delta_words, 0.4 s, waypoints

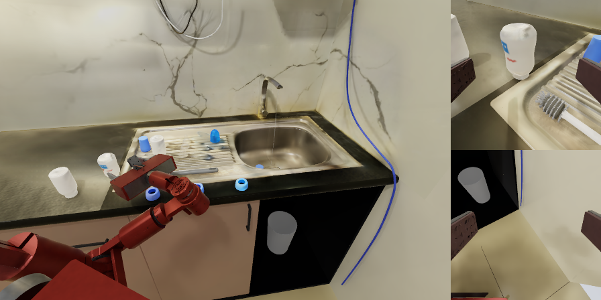R 475 642 141, 31 67 67, 92 -2 -40, 94. L -329 435 545, -75 28 60, 62 -2 78, 93. Base. Head 23 34. Camera 529, -1 56 83, 100 1 0

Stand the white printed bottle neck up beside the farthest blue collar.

R right 0 L left 37 down 1 away 18 tipaway 4 ccw 2 tipleft 7 open 1 B500500500
